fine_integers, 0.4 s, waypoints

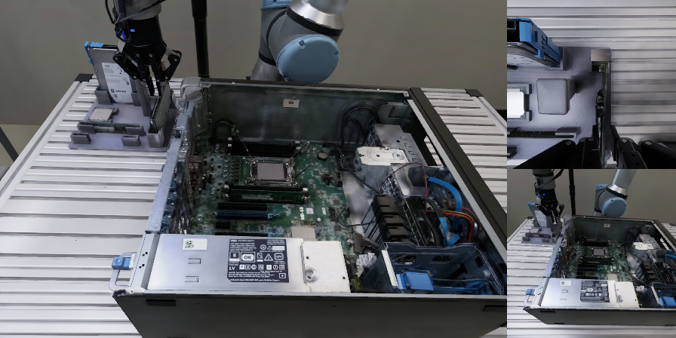R 162 -287 109, -6 2 -100, 3 100 2, 16. Camera 757 -111 482, -69 6 -72, 3 100 5
16154,-28673,10927,-522,-30834,-363,1608

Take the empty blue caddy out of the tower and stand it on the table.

16162,-28743,17008,-522,-30834,-359,1561
